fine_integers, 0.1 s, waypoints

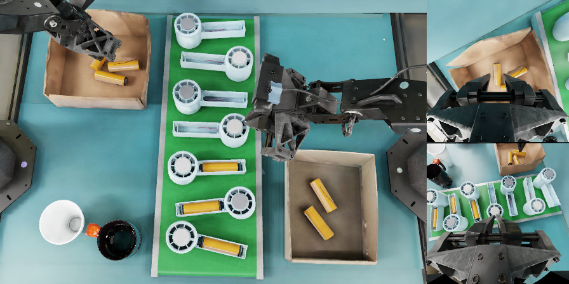R 71 -79 126, 12 63 -77, 98 -18 0, 0. L 265 252 51, 25 -11 -96, -41 -91 0, 34. Camera -156 -17 781, 27 1 -96, 2 -100 -1
7137,-7865,12564,-20023,-16615,-7271,0,26529,25209,5055,29919,-6360,4114,3383

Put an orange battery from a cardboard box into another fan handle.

7071,-7885,12451,-20015,-16680,-7302,0,27245,24728,2094,29816,-6362,4296,3400
